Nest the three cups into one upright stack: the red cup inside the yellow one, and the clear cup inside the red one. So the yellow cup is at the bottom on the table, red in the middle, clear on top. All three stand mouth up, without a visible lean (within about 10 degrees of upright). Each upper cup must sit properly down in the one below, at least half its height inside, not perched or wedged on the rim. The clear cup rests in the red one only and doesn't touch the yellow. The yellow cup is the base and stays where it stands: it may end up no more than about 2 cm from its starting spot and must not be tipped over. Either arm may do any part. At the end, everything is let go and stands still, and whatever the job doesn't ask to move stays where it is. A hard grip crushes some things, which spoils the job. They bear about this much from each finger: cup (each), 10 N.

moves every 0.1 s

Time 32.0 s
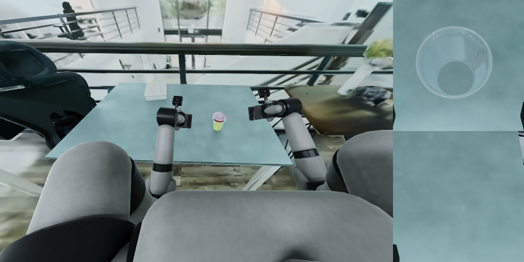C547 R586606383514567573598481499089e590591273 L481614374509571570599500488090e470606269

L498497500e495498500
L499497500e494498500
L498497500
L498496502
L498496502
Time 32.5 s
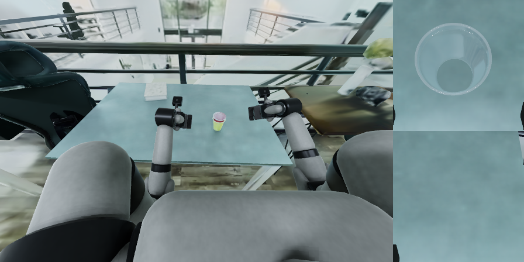C547 R586606383514567573598481499089e590591273 L481614374509571570599499488090e469606269

L499497501
L499498500
hold
hold
hold
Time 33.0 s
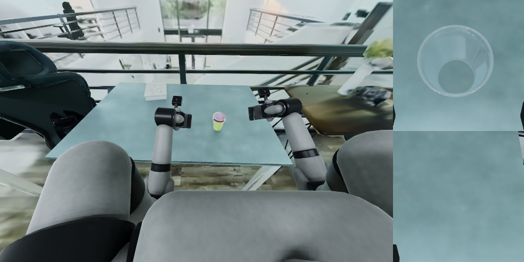C547 R586606383514567573598481499089e590591273 L481614374509571570599499488090e469605269

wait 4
L500504508
L500508515
L501512520
L503510520
L504506515
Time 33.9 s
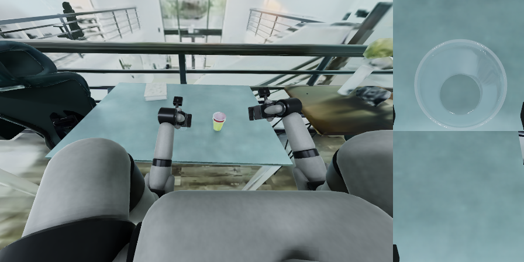C547 R586606383514567573598481499089e590591273 L480619381508571570599500489090e469604272

L503505511
L502505510
L502505509
L503503508
L503502508
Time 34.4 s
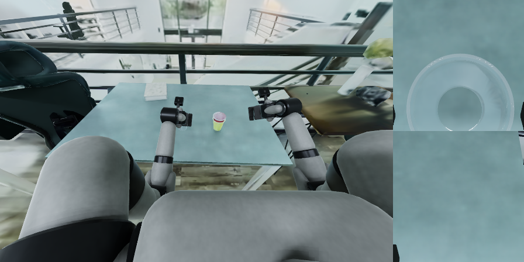C547 R586606383514567573598481499089e590591273 L481622385508571570599500489090e470603275

L502503507
L502503506
L502503506
L503501504
L502499502
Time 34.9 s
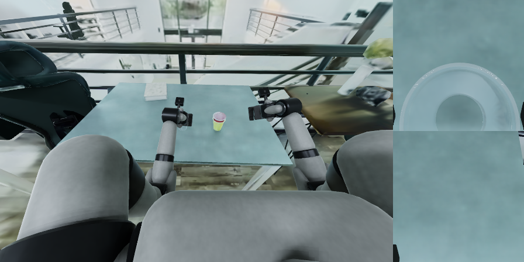C547 R586606383514567573598481499089e590591273 L481624388508571570599500489090e470602276

L502498501
L501498501
L501498501
hold
hold
hold
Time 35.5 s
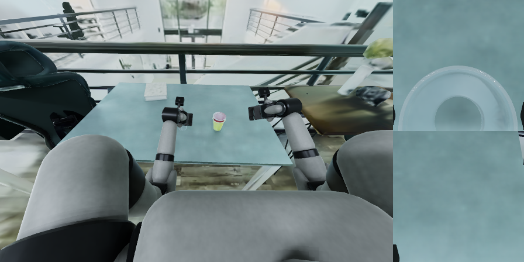C547 R586606383514567573598481499089e590591273 L482624388508571570599499488090e470602276

L500499500500500500475
L500499500500500500475
L500499500500501500487
hold
hold
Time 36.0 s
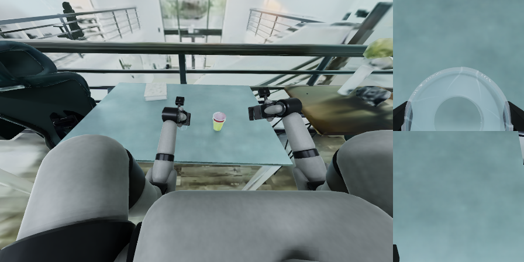C547 R586606383514567573598481499089e590591273 L482623388509571570599499488065e470602276

hold
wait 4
L502491500
L503484500500502500500
L515467500500505500500
L526454500501508499500
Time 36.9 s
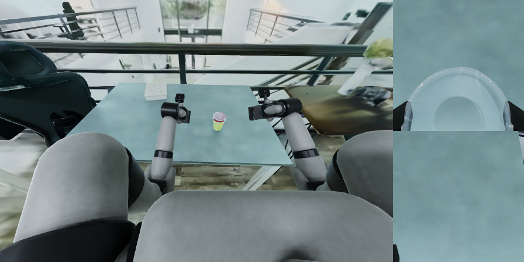C547 R586606383514567573598481499089e590591273 L483617388511572569599500485065e470600279

L538451501502509499500
L541456500501508499500
L546462499500508500500
L546462500501508500500
L543470500501507499500
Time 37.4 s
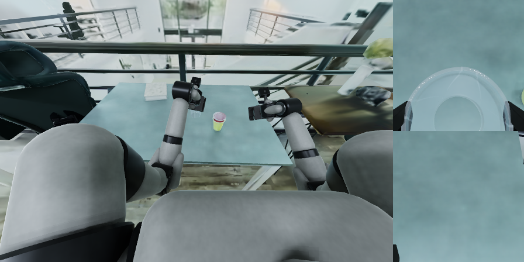C547 R586606383514567573598481499089e590591273 L504597388521570568596500470065e475593288

L538479499500506500500
L535484498499505500500
L536488498499505500500
L537487499501505500500
L535491499501505500500
